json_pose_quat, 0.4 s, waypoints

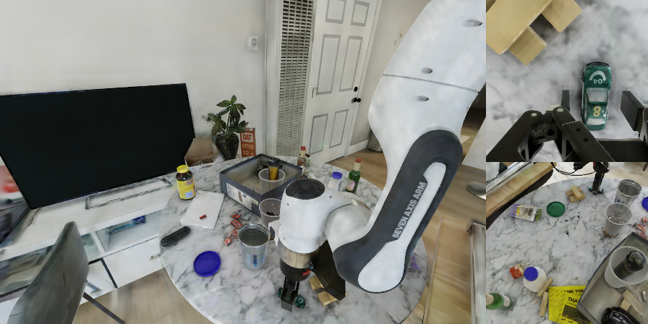R 393 325 15, 0 0 -100, -35 94 0, 55. Camera 246 619 567, 66 -61 -44, -69 -72 -3
{"arm": {"position": [0.393, 0.325, 0.015], "rotation": [0.000, -0.179, 0.984, -0.001], "gripper": 0.055}}

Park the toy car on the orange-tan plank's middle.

{"arm": {"position": [0.390, 0.324, 0.017], "rotation": [0.000, -0.178, 0.984, -0.001], "gripper": 0.051}}
